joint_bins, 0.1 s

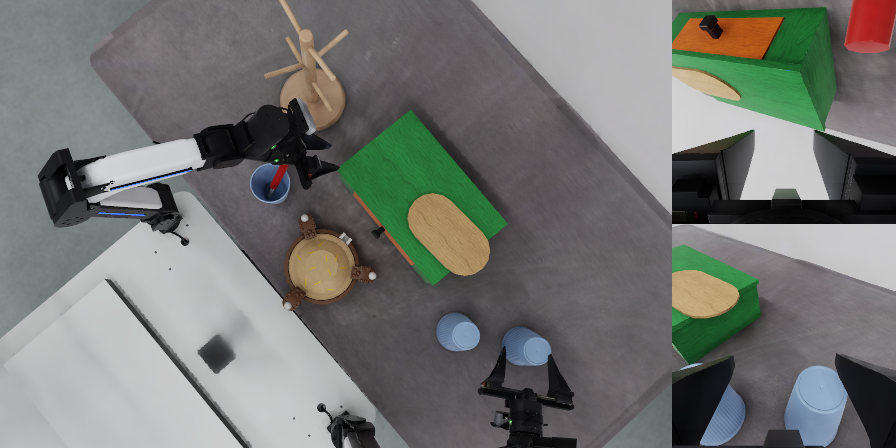R joints -39 93 61 -30 -65 120, 364 -399 168, 72 57 -40, 62 -78 -1, 87. L joints -19 71 48 -14 16 -14, 336 135 174, 62 -52 -59, 36 85 -38, 51. Camera 176 -70 1286, 7 9 -99, 75 -66 0

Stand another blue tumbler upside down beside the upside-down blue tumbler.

131 117 130 109 139 122 255 139 118 124 121 136 131 145
